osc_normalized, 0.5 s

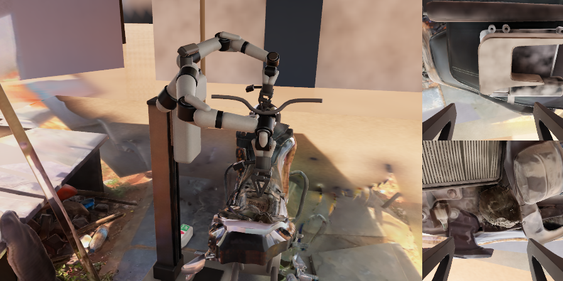R 465 -386 1014, 1 -21 -98, -7 98 -21, 66. L 355 292 1157, -13 14 -98, -5 99 15, 71. Base. Camera 662 -1639 1674, -28 90 -34, 95 30 0

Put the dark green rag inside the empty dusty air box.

[0.055, 0.062, -0.001, 0.047, 0.015, -0.012, -0.50, 0.000, 0.000, 0.000, 0.000, 0.000, 0.000, -0.59, 0.000, 0.000, 0.000]
